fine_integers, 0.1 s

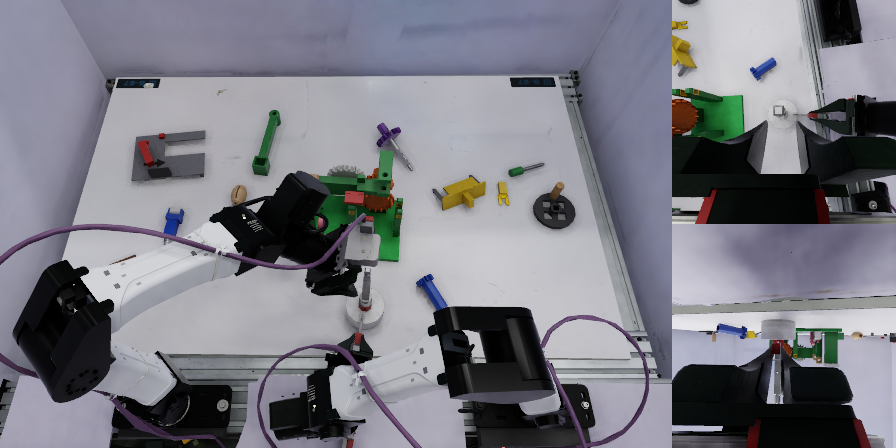R 101 -13 51, 60 -12 -79, 20 98 1, 11. L 180 -11 152, -13 -79 -60, -99 16 0, 41. Camera -155 3 955, 48 2 -88, 0 -100 -2
10070,-1303,5146,2554,24723,-743,1057,18036,-1137,15221,15094,-17757,7549,4112

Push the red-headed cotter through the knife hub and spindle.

10067,-1275,5136,2561,24726,-725,0,18223,-1301,14277,15244,-17718,7381,4178
